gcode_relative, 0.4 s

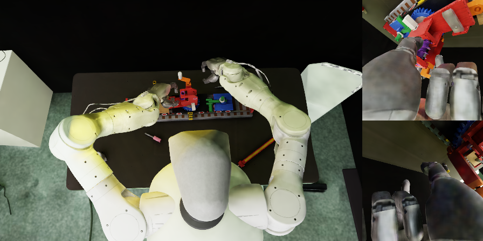R 617 -86 126, 2 38 -93, -100 9 2, 36, tips -34 -74 201, -30 -117 201, -15 -76 99, 4 -80 92, 22 -87 79. L 498 58 171, 2 -51 -86, 100 6 -1, 39, tips -37 81 196, -35 128 196, -12 79 97, 5 80 91, 24 86 80. Camera 3 52 1301, 32 -1 -95, -7 -100 -1

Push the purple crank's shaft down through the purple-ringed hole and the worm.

T1 G91 G1 X-1.8 Y-13.2 Z-14.9 A-3.4 B0.5 C1.6 S27.0
T1 M100 (thumb) 1.8 -4.4 -1.7
T1 M100 (index) 2.0 5.3 -1.7
T2 G91 G1 X0.0 Y0.0 Z0.0 A0.0 B0.0 C0.0 S40.6
